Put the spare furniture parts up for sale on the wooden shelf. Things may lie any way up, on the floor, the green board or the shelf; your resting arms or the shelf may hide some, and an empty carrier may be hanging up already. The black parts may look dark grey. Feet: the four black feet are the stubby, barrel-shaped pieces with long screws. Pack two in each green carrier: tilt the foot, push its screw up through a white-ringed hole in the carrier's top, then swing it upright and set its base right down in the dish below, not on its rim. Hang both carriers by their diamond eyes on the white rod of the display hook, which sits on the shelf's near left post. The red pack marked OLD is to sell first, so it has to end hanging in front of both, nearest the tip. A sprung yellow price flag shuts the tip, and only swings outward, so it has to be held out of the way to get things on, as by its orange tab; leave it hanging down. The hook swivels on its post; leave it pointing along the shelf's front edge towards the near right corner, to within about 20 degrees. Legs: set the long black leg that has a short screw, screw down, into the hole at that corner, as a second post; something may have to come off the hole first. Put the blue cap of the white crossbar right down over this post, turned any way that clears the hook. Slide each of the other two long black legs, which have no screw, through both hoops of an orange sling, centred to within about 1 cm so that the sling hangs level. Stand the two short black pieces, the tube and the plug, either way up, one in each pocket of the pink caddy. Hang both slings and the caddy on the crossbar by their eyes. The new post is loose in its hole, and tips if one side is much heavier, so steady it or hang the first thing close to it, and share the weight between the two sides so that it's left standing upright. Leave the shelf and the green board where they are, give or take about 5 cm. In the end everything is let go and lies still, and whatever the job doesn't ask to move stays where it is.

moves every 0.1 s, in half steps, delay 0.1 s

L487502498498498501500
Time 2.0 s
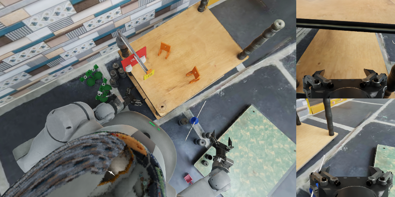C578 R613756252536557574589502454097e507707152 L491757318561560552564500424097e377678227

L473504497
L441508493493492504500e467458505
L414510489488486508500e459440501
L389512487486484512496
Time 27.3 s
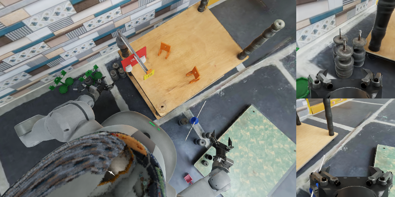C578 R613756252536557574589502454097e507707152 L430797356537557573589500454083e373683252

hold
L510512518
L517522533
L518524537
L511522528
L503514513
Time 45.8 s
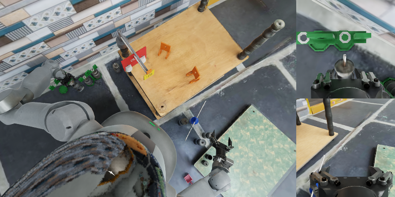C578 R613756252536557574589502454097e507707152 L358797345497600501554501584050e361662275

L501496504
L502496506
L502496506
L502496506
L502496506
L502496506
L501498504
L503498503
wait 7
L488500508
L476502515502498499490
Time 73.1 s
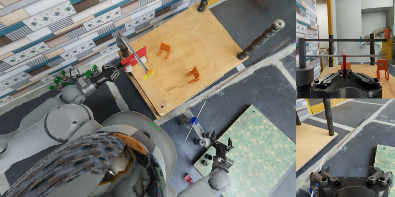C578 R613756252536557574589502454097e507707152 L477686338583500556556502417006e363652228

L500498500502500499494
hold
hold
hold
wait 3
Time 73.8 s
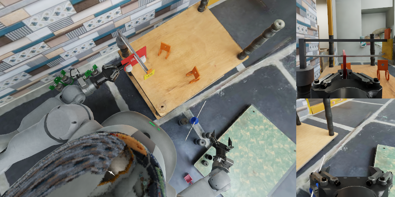C578 R613756252536557574589502454097e507707152 L477685338583500556556503417006e363653228

L515496490497500500494
L529494478494500500494
L546494468496498498494
L557496465
L565496468499498496494
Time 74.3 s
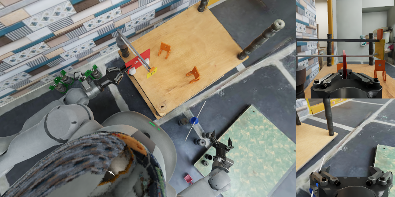C578 R613756252536557574589502454097e507707152 L483686334582501557557501418006e365655226

L566496475499496498494
L567496490
L570494498500496497494e517566533
L569496512500494497494e521574543
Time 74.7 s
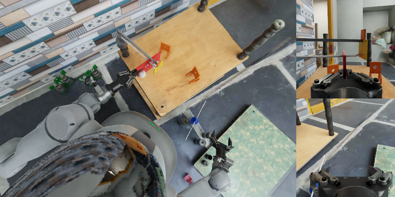C578 R613756252536557574589502454097e507707152 L496686330581501559559501419006e369665227

L570496517
L552494505
L536494493
L529492485
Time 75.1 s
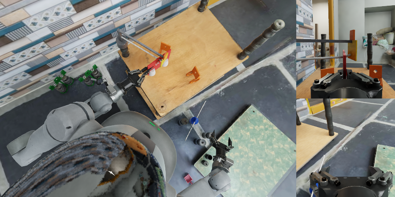C578 R613756252536557574589502454097e507707152 L508685332580500561561500420006e374677233

L528486484
L527490482
L528494481e504516517
L522506486e503512521
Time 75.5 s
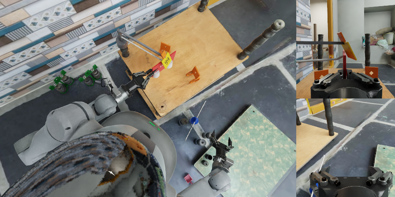C578 R613756252536557574589502454097e507707152 L513684329579500561561500421006e376681234

L519516489
L513528494
L510530494
L512524492
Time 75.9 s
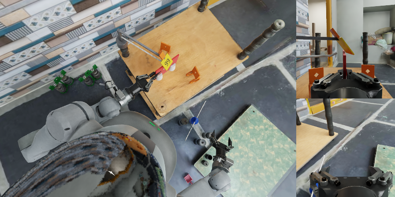C578 R613756252536557574589502454097e507707152 L517688327580500560560500420006e377683236

L513518494e503510516
L513510494e500510521
L509506495
L507504496
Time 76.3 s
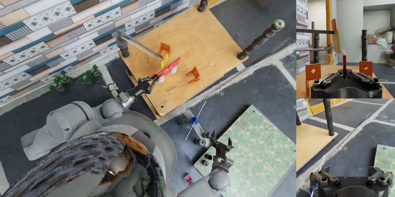C578 R613756252536557574589502454097e507707152 L519691325580500561561500420006e378685238

L507506496
L509508495
L510508497
L507504499e500506516
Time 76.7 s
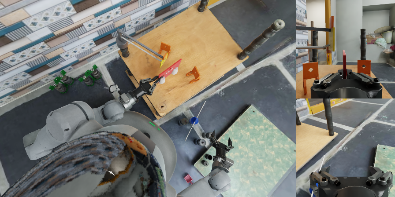C578 R613756252536557574589502454097e507707152 L521693324580500560560500420006e379686238

Le496502517
hold
hold
hold
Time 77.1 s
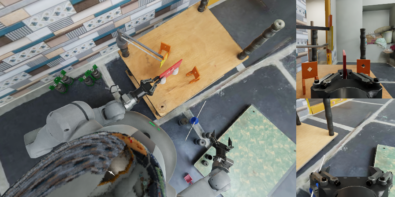C578 R613756252536557574589502454097e507707152 L522693324580500561561500420006e380687240

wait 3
L510500497500498500494
L519500492
L534502505502496499494
L542504524504494499494
L558504556504488499494e572570547
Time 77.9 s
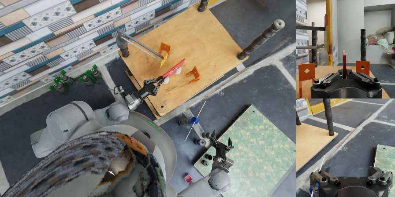C578 R613756252536557574589502454097e507707152 L527693325578499562562501422006e386692240

L568504579502484499494e592578564
L583498584500476500494
L589500585495470504494
L582498574493472504494e644556551
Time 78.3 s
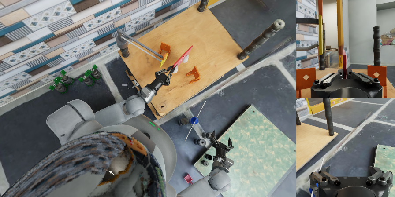C578 R613756252536557574589502454097e507707152 L541693341568499574574501432006e406707249

L564496572495472504494e623536563
L546500566497478503494
L532506562498480501494
L510522555500484503494e534504552
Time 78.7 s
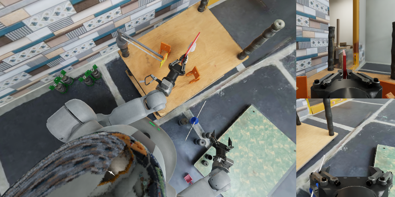C578 R613756252536557574589502454097e507707152 L553692355553502585585500447006e431715258

L503532540501488502494e505500561
L500530521504494502494
L504530505
L501518502e491498523
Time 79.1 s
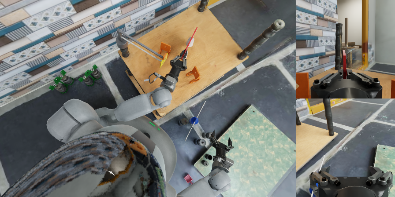C578 R613756252536557574589502454097e507707152 L553697363546501589589501454006e435715266

L500508500e494498524
hold
hold
hold
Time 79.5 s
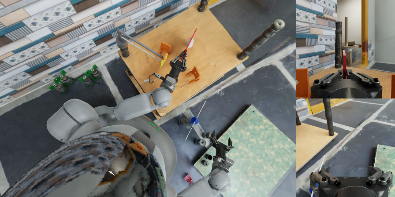C578 R613756252536557574589502454097e507707152 L553699363546502589589501454006e433715268

hold
L500508500
L500516500
L500522500502500499494e484494537
L500522500e482492550
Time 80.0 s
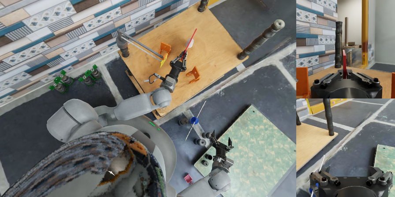C578 R613756252536557574589502454097e507707152 L553700363546501589589500454006e433715269

L503512500
L503510497
L500514500e492494528
L498516501e489492536
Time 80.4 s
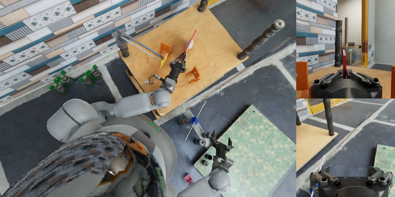C578 R613756252536557574589502454097e507707152 L553703363546500589589500454006e431714275

L501508502501500502525
L502502499500500500525
L502502499500500500520
L500504500500500500506
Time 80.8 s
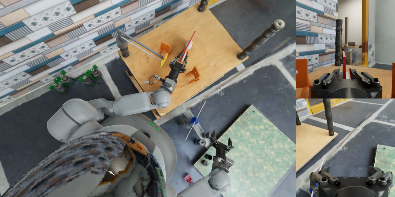C578 R613756252536557574589502454097e507707152 L553704363546500589589500454026e430713279

L500506500
L500506500
L500504500
L502504499
L502504499
L499504498
L499504498
L500504500
L500504500
L499504498
L499504498
L500504500
L500504500
L499504498
L499504498
L500504500
L494504487
L485504473
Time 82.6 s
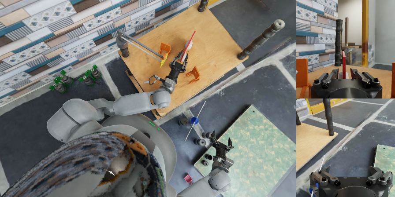C578 R613756252536557574589502454097e507707152 L553703363546500589589500454029e429713279

L477506451501502507500
L468504441502504511500e450490503
L457504437508512528500e423478518
L449502438512518542500
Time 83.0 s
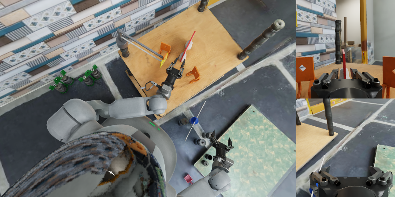C578 R613756252536557574589502454097e507707152 L547704353548501588588507452029e421711278

L432498448515520548500
L420496456516522549500
L406496473519522550500
L402496481518524548500
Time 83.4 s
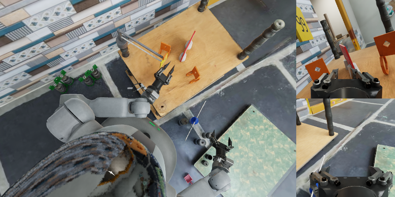C578 R613756252536557574589502454097e507707152 L532705344557511581571542444029e399699286

L400494497516522547500
L402494502517520544500
L405496505517518541500
L407500509515518539500
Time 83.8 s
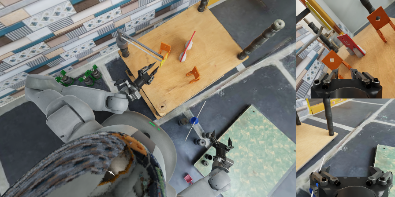C578 R613756252536557574589502454097e507707152 L511705344564522574543569442029e377669302

L408498510518520537500
L410498512518522537500
L403502510520524538500
L397502506522528541500
